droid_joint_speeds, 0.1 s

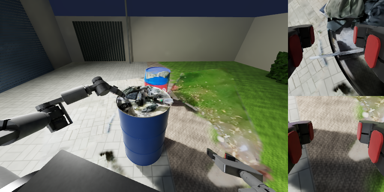R joints 103 -90 72 82 -14 -50 -156, 705 -416 657, 74 -2 -67, -1 -100 2, 106. L joints -144 -59 144 -75 -21 64 -31, 897 548 916, 71 16 -68, -7 -95 -30, 104. Torso joints 518. Base. Head 18 33. Camera 127 16 1470, 80 26 -54, 31 -95 0

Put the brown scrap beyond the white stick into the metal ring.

[0.00, 0.00, 0.00, 0.00, 0.00, 0.00, 0.00, 0.00, -0.02, -0.29, 0.14, -0.05, 0.37, 0.40, -0.55, 0.00, 0.000, 0.000, 0.000, 0.00, 0.00, 0.00]
